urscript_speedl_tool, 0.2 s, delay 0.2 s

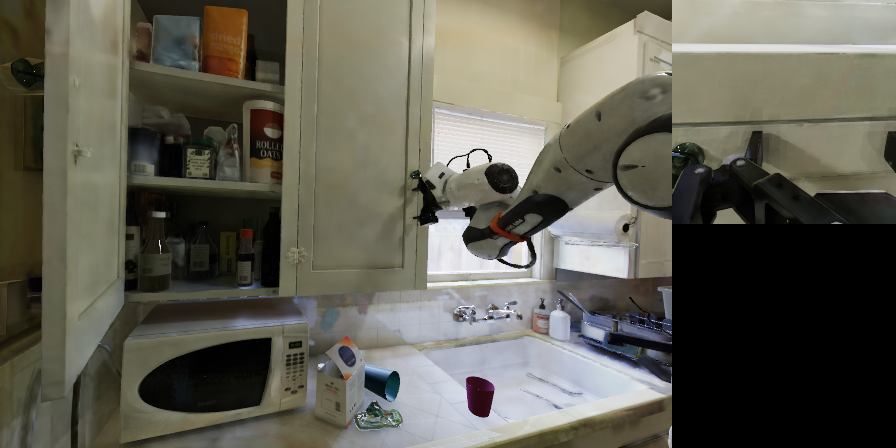R 256 -63 882, -24 10 96, 3 99 -10, 88. Camera 743, 0 1 100, 100 -3 0

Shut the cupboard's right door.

speedl(in_tool([0.002, -0.007, -0.052, 0.06, 0.01, 0.03]), a=5)
rq_move(65)
